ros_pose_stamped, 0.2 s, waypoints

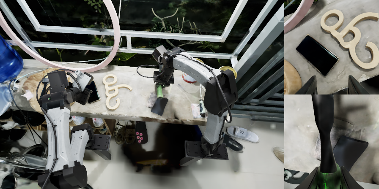R 298 -47 126, 1 17 -99, 7 -98 -17, 25. L 196 308 203, 66 -12 -74, -36 -92 -18, 36. Camera -182 16 845, 50 3 -86, 7 -100 0
right_pose: {position: {x: 0.2979, y: -0.0470, z: 0.1264}, orientation: {x: -0.996, y: -0.034, z: -0.006, w: 0.086}}
right_gripper: {position: 0.0246}
left_pose: {position: {x: 0.1962, y: 0.3080, z: 0.2025}, orientation: {x: -0.910, y: 0.204, z: -0.361, w: 0.015}}
left_gripper: {position: 0.0363}

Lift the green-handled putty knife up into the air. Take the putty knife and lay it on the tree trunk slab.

right_pose: {position: {x: 0.2971, y: 0.0001, z: 0.1515}, orientation: {x: -0.990, y: 0.077, z: -0.020, w: 0.115}}
right_gripper: {position: 0.0119}
left_pose: {position: {x: 0.1974, y: 0.2479, z: 0.2155}, orientation: {x: -0.907, y: 0.173, z: -0.382, w: 0.039}}
left_gripper: {position: 0.0371}
